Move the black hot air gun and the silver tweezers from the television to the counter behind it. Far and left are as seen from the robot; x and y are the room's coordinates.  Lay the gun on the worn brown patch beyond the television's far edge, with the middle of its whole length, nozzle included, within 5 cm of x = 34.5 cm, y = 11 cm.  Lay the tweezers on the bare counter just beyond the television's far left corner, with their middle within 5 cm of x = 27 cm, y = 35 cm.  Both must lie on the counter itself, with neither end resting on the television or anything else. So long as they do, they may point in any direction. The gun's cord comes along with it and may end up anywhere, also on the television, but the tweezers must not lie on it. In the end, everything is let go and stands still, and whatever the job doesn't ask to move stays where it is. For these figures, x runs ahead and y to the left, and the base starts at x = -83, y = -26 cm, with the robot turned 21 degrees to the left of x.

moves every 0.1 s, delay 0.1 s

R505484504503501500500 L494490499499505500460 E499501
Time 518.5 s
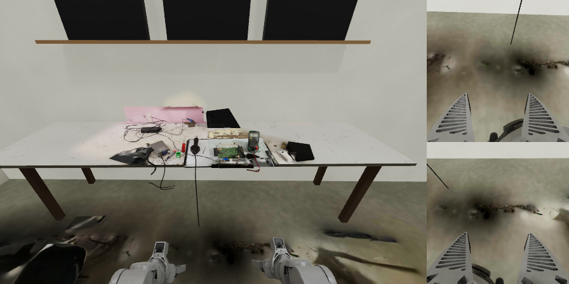C530 R561715350502587549600497502119e552610231 L455718345500588548600499503119e438610230 E500530

R510468507506502499500 L487479498497510500460
R516456507507503499500 L480469497496514501460
R518450507508503499500 L477463498496517502460
R519447508509503499500 L475459498496518503460
R518447507509503499500 L474456497495517503482
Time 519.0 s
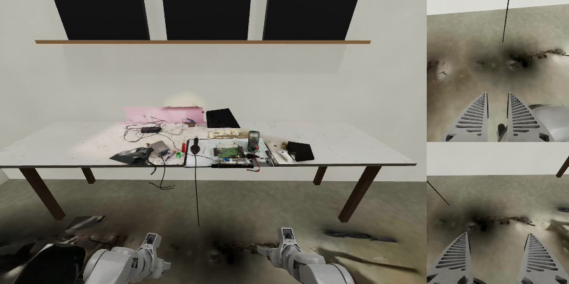C530 R567694355505580559600496498119e552609225 L449705343510590542598498481034e422605233 E500530

R518447507509503499500 L477452497495516504500
R518447508509503499500 L479448498495516505500
R517446508509503499500 L486445498494513505500
R517446509509503500500 L483438497493511508500e432401558
R517446509509503500500 L490426494492508509500e445397564
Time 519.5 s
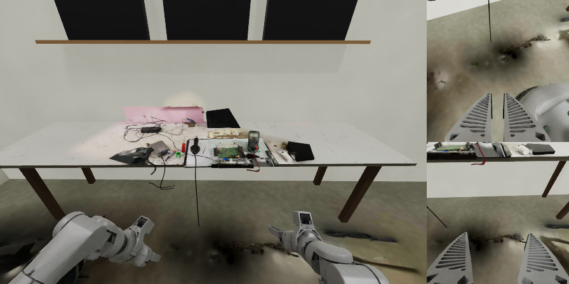C530 R576666361510569572600494492119e553608219 L445686340518593532591497459024e397588245 E500530

R516446510509503499500 L492415491491505510500e456395567
R508469505505501500500 L488427490492502509500e467408555
R510468505505502500500 L492421489491498510500e477414556
R514455509507502500500 L499414490491494510500e485417558
R509467507506502500500 L495428493492493509500e490429547
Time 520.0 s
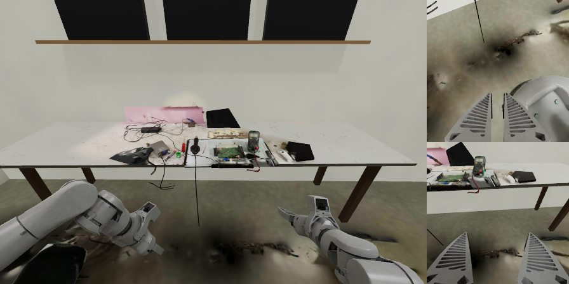C530 R584644365514559580599495487119e553608219 L451671338516596524588497452024e387567262 E500530

R508465508506501500500 L500424494492490509500e493406554
R513452511508502499500 L507420497492487509500e501381562
R517442513510503499500 L507419505494484509500e509375559
R515442513510503500500 L508420506495481509500e518370553
R509462509507501500500 L498432506496482508500e517387538
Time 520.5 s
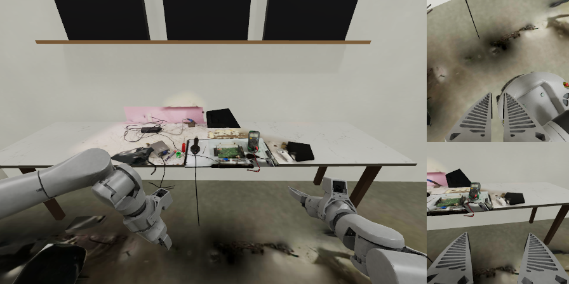C530 R591621370518547586598495482119e553609224 L461655334512598515589496454024e386544280 E500530

R502482506504500500500 L488443507498484508500e514403524
R501491503 L482454509500486507500e511420513
R501490503 L483463513502489505500e508439505
R501492502 L489471518504493503500e505459501
R500493502501500500500 L500480520505498500500
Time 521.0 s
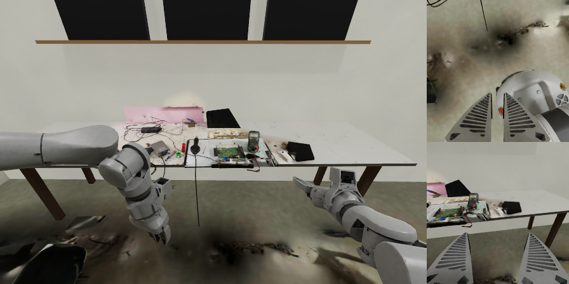C530 R594613372519543588598496480119e553609227 L460642332503599511594501467024e390519290 E500530

R500494502 L503494506
R501494502
R501495502501500500500 Le506486503
R501495501 Le507482504
R500495501 L502492510
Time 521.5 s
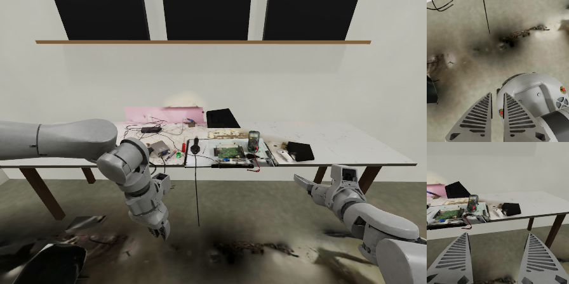C530 R594611372520542588598496480119e554610228 L460640334503599512595501468024e392514290 E500530

R500495501502500500500 L500499502
R499496501 L498502498
R499498501 L498502498e507485503
R500498501 Le508482504
R500497501 L501494508
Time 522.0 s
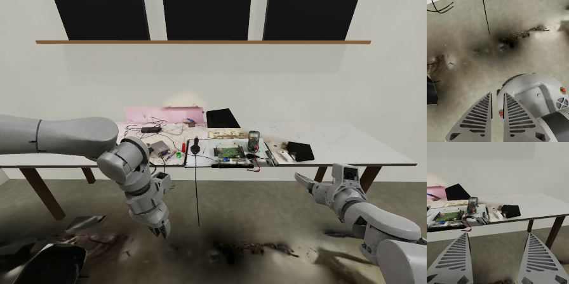C530 R595609373520541589598496480119e554610228 L460640334503599513595501468024e393510291 E500530

R500497501
R499497501 L498502499
R499497501 L498502498e508485503
R499496501501500500500 Le509484504
R500496501 L501495506
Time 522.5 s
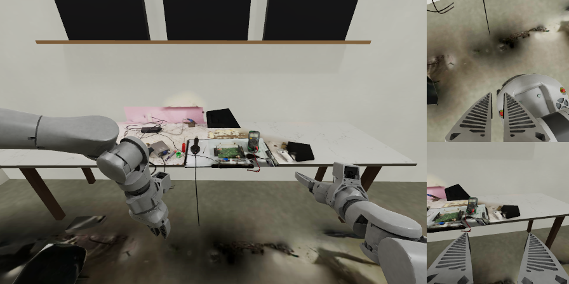C530 R595608373520541589598496479119e554610229 L460640335503599513595501468024e395506291 E500530

R500496501
R500497501 L499502498
R500498501e505500499 L499502498e505492502
Re505500499 Le505493502
L500498502
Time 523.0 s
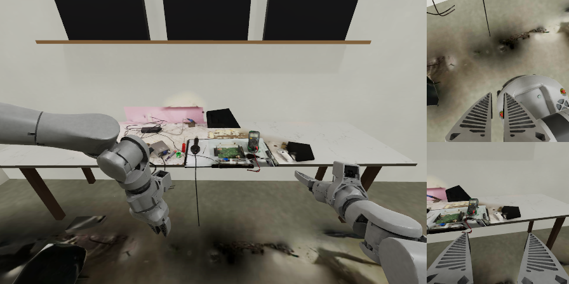C530 R595607373520540589598496480119e554610229 L460639335503599513595501468024e396504292 E500530

hold
hold
B504498500
B509496501
B514495502
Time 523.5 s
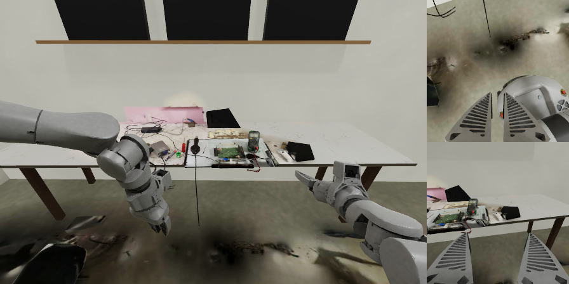C530 R595607373520540589598496479119e555610230 L460639335503599514595501468024e397503292 E500530

B518493503
B520492503
B521491503
B521491503
B521491503
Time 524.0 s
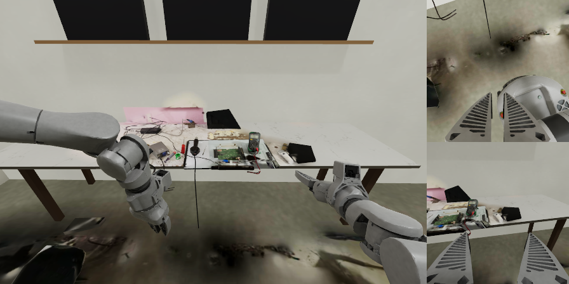C530 R595607373520540589598496480119e555610229 L460639335503599514595501468024e397503292 E500530

B521491504
B521491503
B521491503
B521491503
B521491503
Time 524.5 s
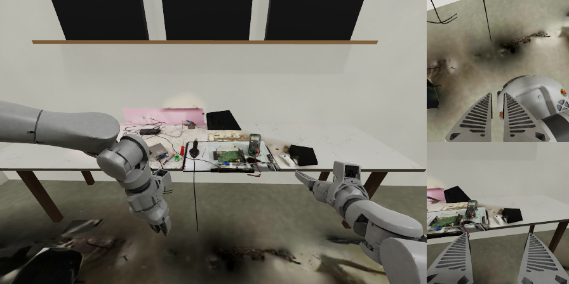C530 R595607373520540589598496480119e555610229 L460639335503599514595501468024e397503292 E500530

B521491504
B521491504
B521491503
B521491503
B521491503
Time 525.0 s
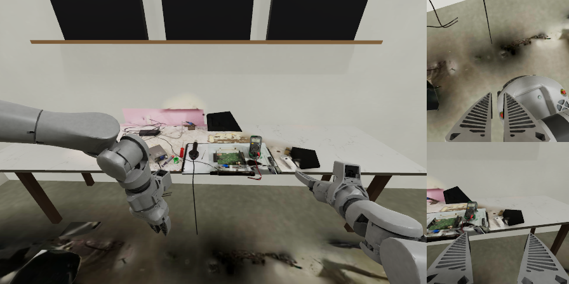C530 R595607373520540589598496480119e555610229 L460639335503599514595501468024e397503292 E500530

B522491503
B522491503
B522491503
B521491503
B521491504
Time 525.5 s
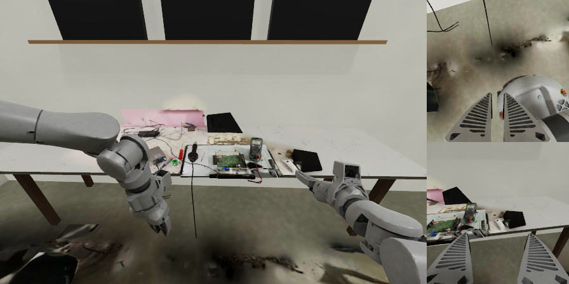C530 R595607373520540589598496480119e555610229 L460639335503599514595501468024e397503292 E500530

B521491504
B521491503
B521491503
B521491503
B521491503
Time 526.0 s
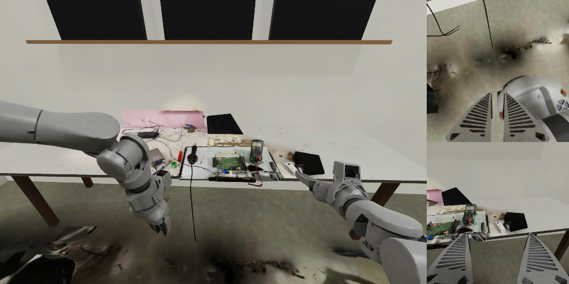C530 R595607373520540589598496480119e555610229 L460639335503599514595501468024e397503292 E500530

B521491503
B521491504
B521491504
B521491503
B521491503
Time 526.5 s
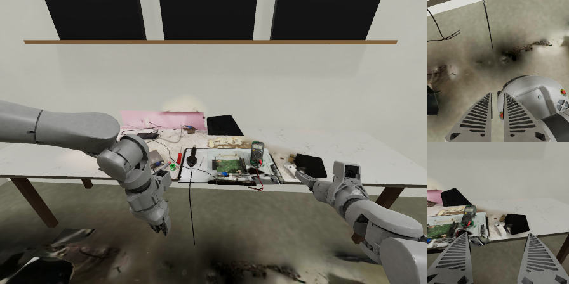C530 R595607373520540589598496479119e555610229 L460639335503599514595501468024e397503292 E500530

B521491503
B521491503
B521491504
B521491504
B521491503
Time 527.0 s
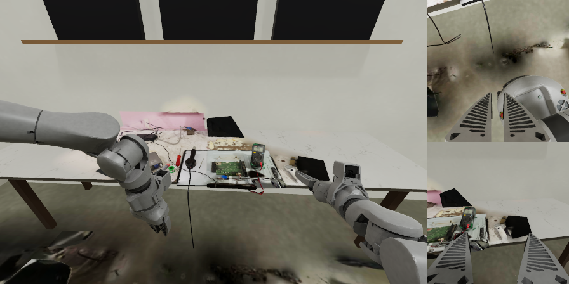C530 R595607373520540589598496479119e555610229 L460639335503599514595501468024e397503292 E500530

B521491503
B522491503
B522491503
B522491504
B521491504
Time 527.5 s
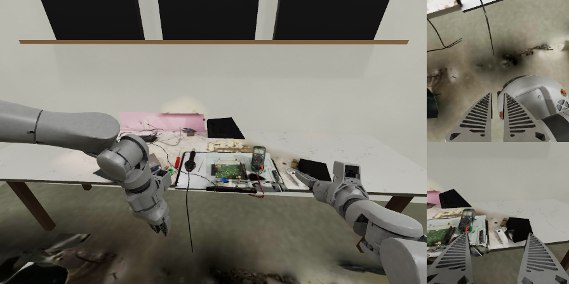C530 R595607373520540589598496479119e555610229 L460639335503599514595501468024e397503292 E500530

B521491504
B521491503
B521491503
B521491503
B521491503
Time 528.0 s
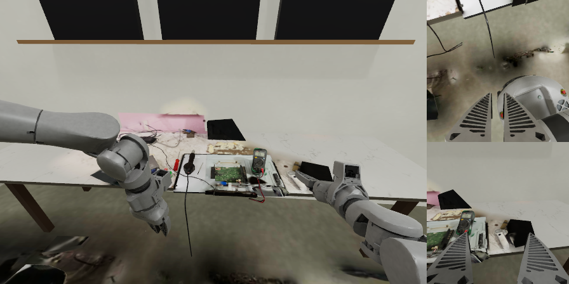C530 R595607373520540589598496479119e555610229 L460639335503599514595501468024e397503292 E500530

B521490503
B521490503
B521490503
B521491504
B521491503
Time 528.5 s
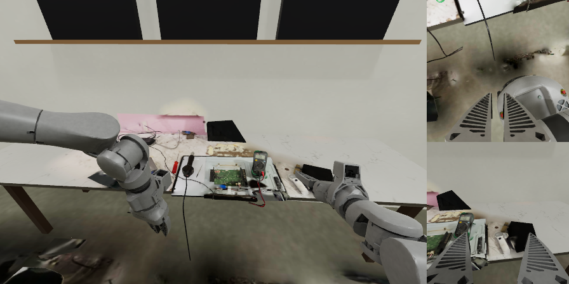C530 R595607373520540589598496479119e555610229 L460639335503599514595501468024e397503292 E500530

B521491504
B521491503
B521491503
B521491503
B521491503
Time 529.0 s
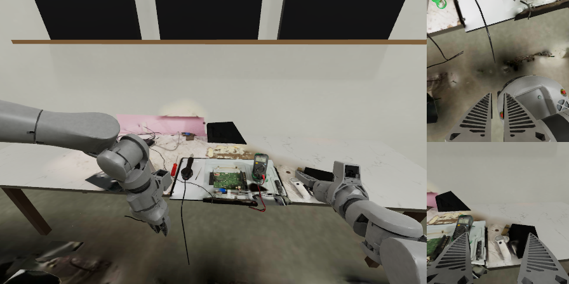C530 R595607373520540589598496479119e555610229 L460639335503599514595501468024e397503292 E500530

B521491504
B521491504
B521491504
B521491503
B521491503
